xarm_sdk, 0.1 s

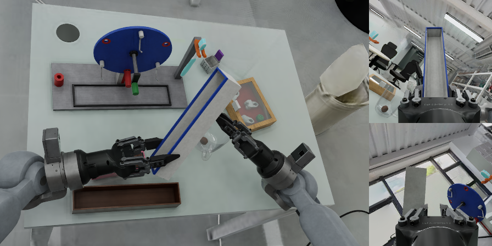R 490 -139 212, 50 79 35, 77 -23 -59, 26. L 424 -38 186, 12 -97 21, -81 2 58, 52. Camera 161 195 880, 40 -33 -86, -13 -94 31
right.set_servo_cartesian([489.9, -139.2, 212.4, -59.6, -46.4, -55.3])
right.set_gripper_position(217)
left.set_servo_cartesian([423.7, -37.7, 185.6, 70.5, -51.9, 22.7])
left.set_gripper_position(434)

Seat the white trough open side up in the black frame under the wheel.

right.set_servo_cartesian([539.1, -167.9, 190.3, -69.3, -55.1, -52.8])
right.set_gripper_position(203)
left.set_servo_cartesian([443.6, -7.7, 159.1, 90.3, -61.0, 3.0])
left.set_gripper_position(318)
